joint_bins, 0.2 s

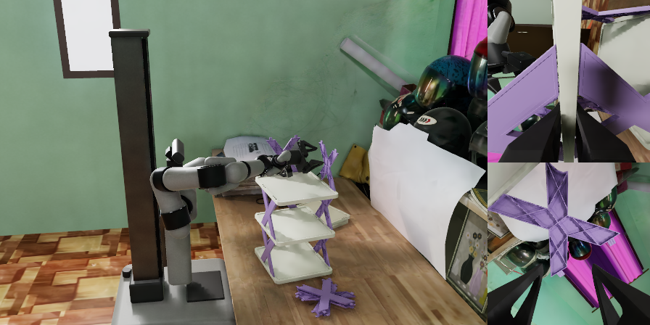R joints -108 49 -84 -113 -39 27 -26, 576 -12 486, 96 27 -10, -17 79 58, 66. L joints -17 52 7 -108 13 -64 -59, 481 141 345, 18 -97 -17, -3 17 -99, 15. Torso joints 48. Base. Camera 64 -1648 1079, 13 93 -34, 99 -14 0

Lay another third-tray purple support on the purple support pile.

128 128 127 128 128 129 128 188 128 128 128 128 128 128 128 0 128 128 128 128
